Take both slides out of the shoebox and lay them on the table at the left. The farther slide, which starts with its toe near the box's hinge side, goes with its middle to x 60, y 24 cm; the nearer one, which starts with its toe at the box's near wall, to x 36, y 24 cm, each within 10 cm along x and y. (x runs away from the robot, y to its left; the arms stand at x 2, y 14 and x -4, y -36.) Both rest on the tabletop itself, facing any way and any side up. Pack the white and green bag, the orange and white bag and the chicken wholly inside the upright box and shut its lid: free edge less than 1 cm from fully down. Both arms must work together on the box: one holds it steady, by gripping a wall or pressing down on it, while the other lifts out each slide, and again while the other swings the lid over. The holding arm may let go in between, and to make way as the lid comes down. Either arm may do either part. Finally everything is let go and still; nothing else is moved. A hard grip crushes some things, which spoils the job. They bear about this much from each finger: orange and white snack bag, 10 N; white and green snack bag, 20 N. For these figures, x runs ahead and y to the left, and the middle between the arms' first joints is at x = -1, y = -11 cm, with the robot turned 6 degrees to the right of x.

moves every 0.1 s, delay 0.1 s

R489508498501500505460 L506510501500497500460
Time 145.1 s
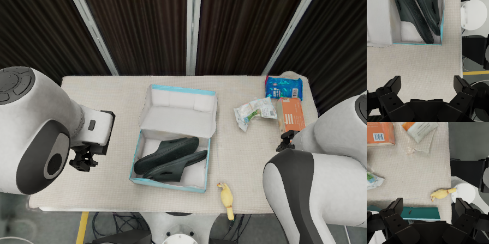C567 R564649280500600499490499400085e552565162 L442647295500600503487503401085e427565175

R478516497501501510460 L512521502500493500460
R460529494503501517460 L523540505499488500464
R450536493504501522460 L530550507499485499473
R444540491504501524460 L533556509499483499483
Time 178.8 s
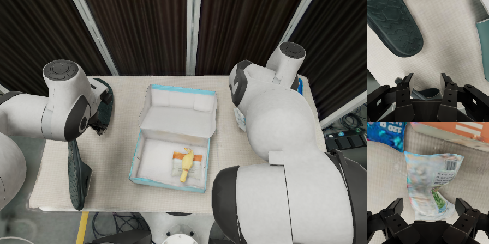C567 R573703353500600500520500402085e536584255 L420683322484599497586513451044e434558223

hold
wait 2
R501510501
R503520503499499501500
R503529504
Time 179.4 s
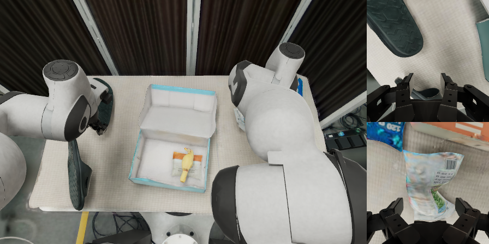C567 R573705353500600499521499402085e536585256 L420683322484599497586513451044e434558223

R502529504
R499523502
R498520502
R500511502
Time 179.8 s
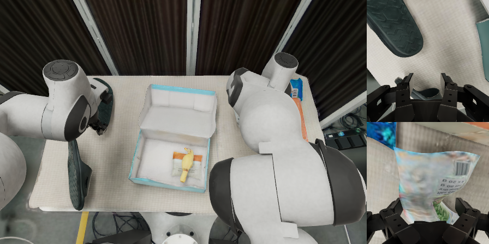C567 R574716353499600499521499402085e536591260 L420683322484599497586513451044e434558223

R501503502
R500498502
hold
hold
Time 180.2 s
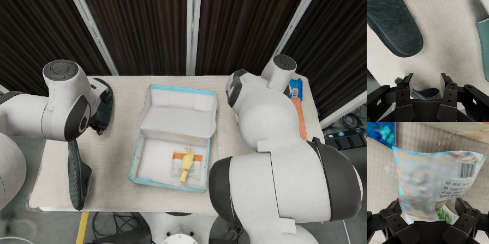C567 R574717354499600499521499402085e536592261 L420683322484599497586513451044e434558223

hold
R500500500500500500485
R500500500500500500485
R500499500500500500489
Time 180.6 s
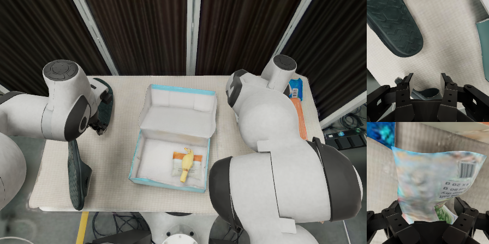C567 R574717354499600499521499402076e536592261 L420683322484599497586513451044e434558223

R500499500
R500492500
R500484500
R500464500
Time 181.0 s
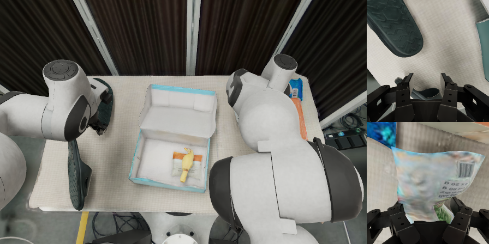C567 R574716354499600499521500402070e537590260 L420683322484599497586513451044e434558223

R500450498
R493442494
R487443491
R483462490
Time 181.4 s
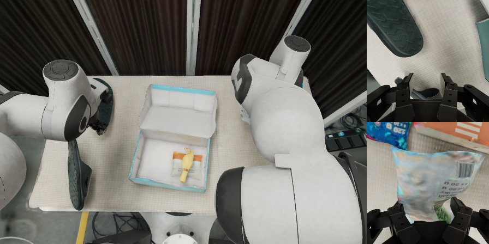C567 R572695353499600500521500402070e537582253 L420683322484599497586513451044e434558223

R483477490
R492494493
R498499497
R503500500
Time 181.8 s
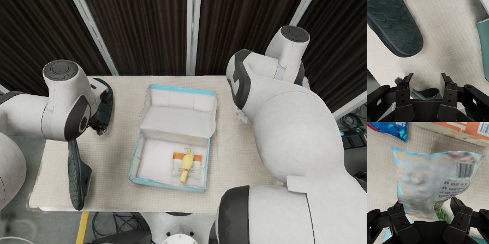C567 R566686350499600499522499402070e537576246 L420683322484599497586513451044e434558223

R502500500
hold
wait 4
R489499495500502499500
R478499489500503499500
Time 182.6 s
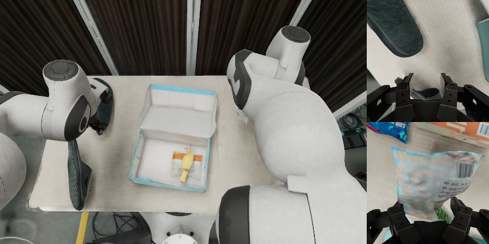C567 R567686350499600499521499402070e537575245 L420683322484599497586513451044e434558223

R458498479501504500500
R449498473501506500500
R444497469500506500500
R443497469500506499500
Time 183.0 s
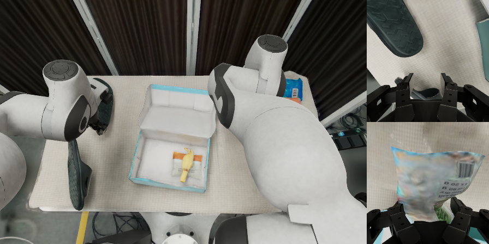C567 R552686343499600500515500401070e535571238 L420683322484599497586513451044e434558223

R445497470500507500500
R445497470500507500500
R445497471500507500500
R444497471501507499500e508492483
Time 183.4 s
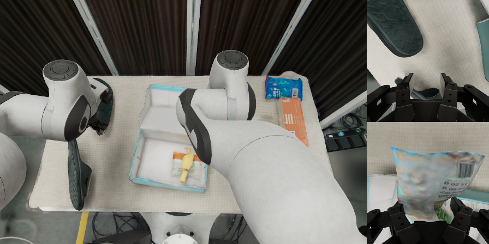C567 R524685329499600499504499400070e534565226 L420683322484599497586513451044e434558223

R444498470501506499500e508493486
R445497471500506500500
R445497472500507500500
R443497472500507500500
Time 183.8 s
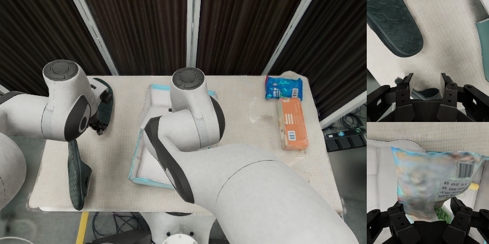C567 R499684317500600500494500400070e535563220 L420683322484599497586513451044e434558223

R446505472500506500500
R452513476500506500500
R474533488500504500500
R490547497
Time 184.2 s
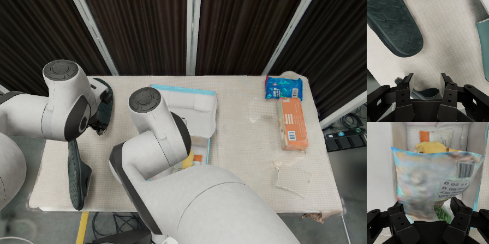C567 R478687306500600500485500401070e529564218 L420683322484599497586513451044e434558223

R502553503
R500550502
R495538500
R497529501e488513515
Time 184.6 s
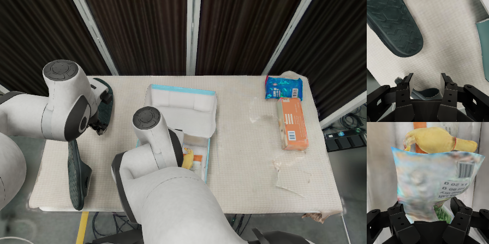C567 R477708305501600500485500401070e516572223 L420683322484599497586513451044e434558223

R499519502e495509512
R500515502
R499509501500500500515
R496504500500500500515
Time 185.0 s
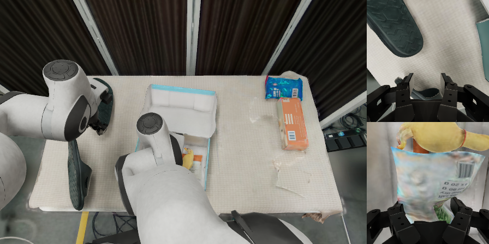C567 R478716306500600500485500401070e513575227 L420683322484599497586513451044e434558223

R498500500500500500512
hold
hold
hold
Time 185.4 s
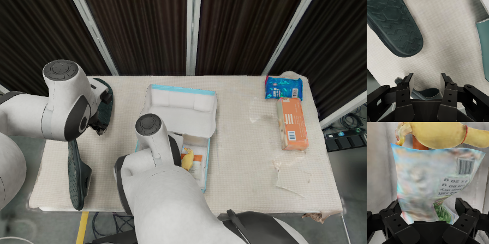C567 R477717306500600500485500401085e512576227 L420683322484599497586513451044e434558224

hold
R500487500 L503504505498506495460
R500473500 L507508510497512490460
R500450499 L513515519497521481461
R501438498 L515517523497526477470
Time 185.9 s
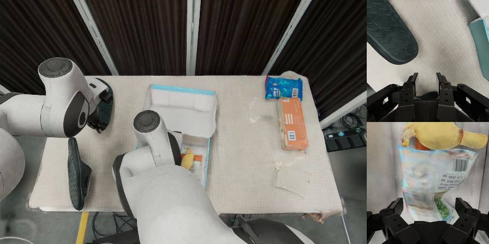C567 R477709306500600500485500401085e516573225 L422685325493600496579503439025e432559227

R502461498 L511511517498517483481
R516475485501500509460 L510511518500517483490
R516495487501500508460 L509505511502514488500
R526480476502500514460 L513512518502518480500
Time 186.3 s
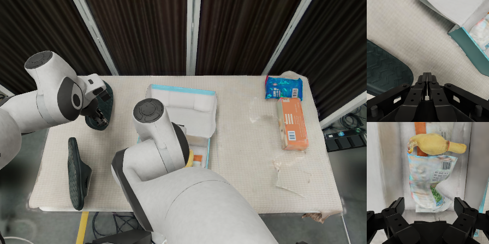C567 R479694303494600501485500401076e530564218 L427690332517598493557484419001e425562239

R532480470503499521460 L515517522506527476500
R547487456505499530460 L521520531509530468499
R558496451505500531460 L520524530512528469499
R550493456505500530460 L524522528514526470499
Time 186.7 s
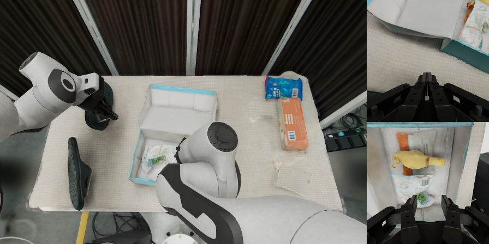C567 R496688289462593505485499401036e562559208 L434697341549587490514481403001e415570253

R540497462504499528469e593528463 L534530521514520476499
R542507464504500526479e570531459 L541538514512515480499e481541535
R525520481503500514489 L536534505506507490499e496527525
R506524497502500504500 L524523502
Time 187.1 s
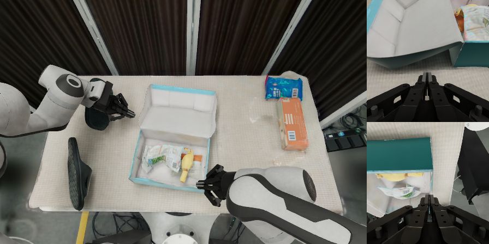C567 R513689273431571510484499401001e596568195 L449711347572568486482499402001e403586267

R494518503 L508505501
R497507502
R504497503
R503498501
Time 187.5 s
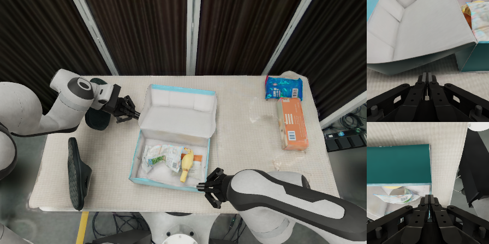C567 R513694273431571511485500401001e599570202 L453714348572568487482500402001e404589270

R498499499
hold
hold
hold
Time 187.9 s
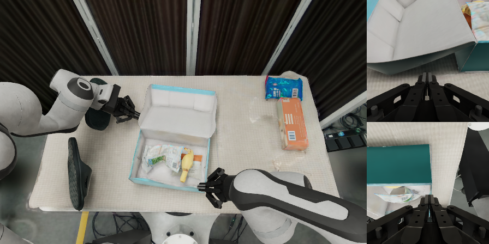C567 R513694273430571510485500401001e600570202 L453714348572568487482499402001e404589270

R500504500 L511507500
R499508499 L521514499
R499510499 L526517500
R500507500 L522515501
R501505501 L508506501
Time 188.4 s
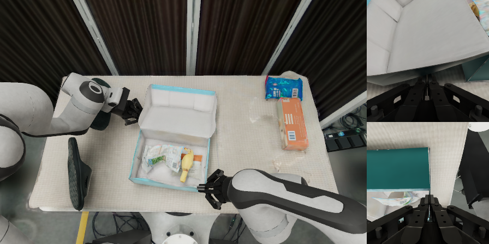C567 R513697272430571510485500401001e601572205 L461720347572568486482499402001e406591273

R501505501e498500508 L501501501
R501505500e495497507 L499489506
R501504500 L501480510
R501504500 L502470511
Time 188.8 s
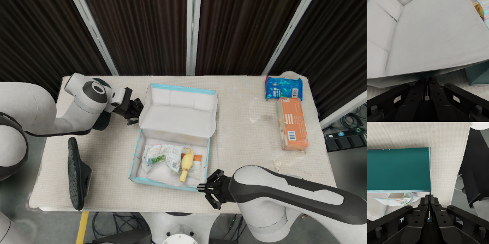C567 R513698273429570511484500401001e602572207 L462719349572568487483500402001e407591273

R502504499 L502467508
R502504499 L501467502
R502504499 L500466498
R502504499e489493504 L499467492
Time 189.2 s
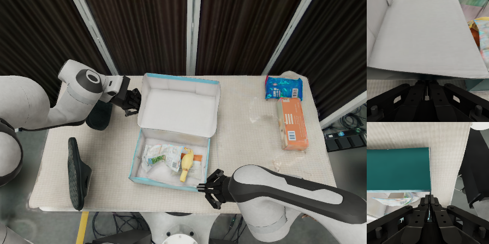C567 R513698273429570511484500401001e601572207 L463705352572568487482500402001e409585269

R502504499e487492504 L499467488
R502504500 L498470482
R502504499 L498472479
R502504499 L497477474
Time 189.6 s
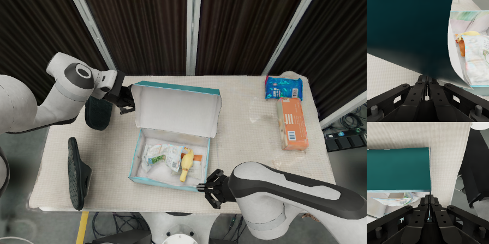C567 R513698273429570511484500401001e599570207 L462692347572568487482499402001e412576260

R502504499 L497480472
R502504499 L496485470
R502504499e489494503 L496488470
R516491495499500498540e478484465 L486483484501500500540
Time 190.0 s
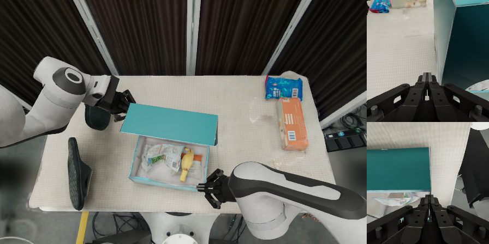C567 R513698273429570511484500401001e598570205 L460685335572568487482499402001e416568250

R530477490499500498540 L477474498501500500540
R547468487498500494540e401467403 L468465507500500499540
R555465485498500491540e380477402 L466464505499501500540
R564466482495500485540e366489407 L473472503499501500540
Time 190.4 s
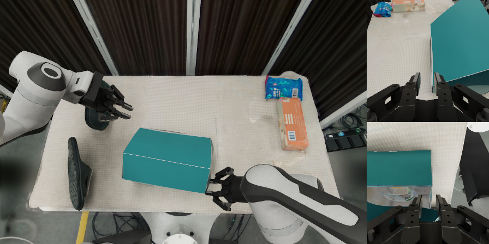C567 R519692272430570513484502401024e589564192 L452675334572568488483500401024e418565243

R577466476493500481540e372501410 L481478502499500500540
R580471474491501480540e384508421 L492491501500500500540
R578476472490501479533e397513436 L497498500500500501533
R562487473490502482524e417511458 L500501499500500501524
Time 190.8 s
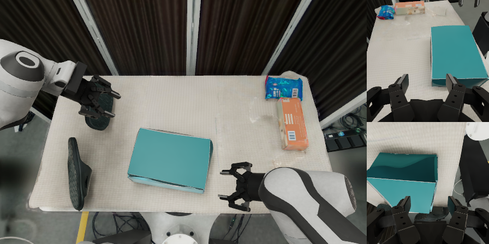C567 R531680272435575514485506401066e568563171 L444666336572568487483500402066e417564241

R543495479492502487514e441508478 L500501499500500501514
R520498488495501493505e470504492 L499500499500500500505
R500500498
R496500501
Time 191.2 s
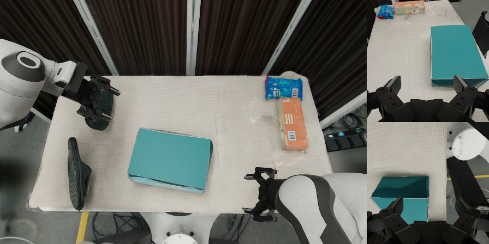C567 R544678266446584508484500401085e549565161 L444666335572568487483500402085e417564241

hold
hold
hold
hold
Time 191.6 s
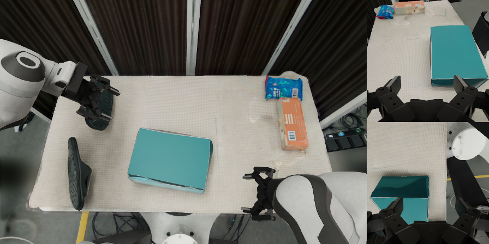C567 R544678266447584508484499401085e549565161 L444666335572568487483500402085e417564241

hold
hold
hold
hold
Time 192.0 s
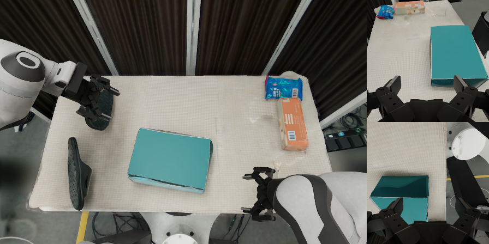C567 R544678266446584508484499401085e549565161 L444666335572568487483500402085e417564241

hold
hold
hold
hold
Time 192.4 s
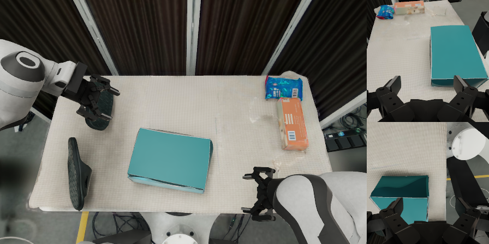C567 R544678266446584508484499401085e549565161 L444666335572568487483500402085e417564241

hold
hold
hold
hold
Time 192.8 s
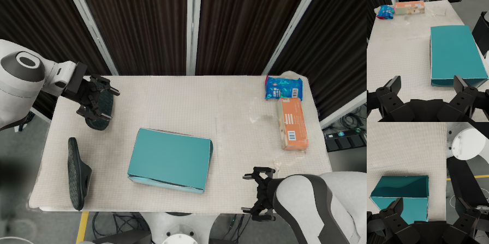C567 R544678266446584508484499401085e549565161 L444666335572568487483500402085e417564241

done
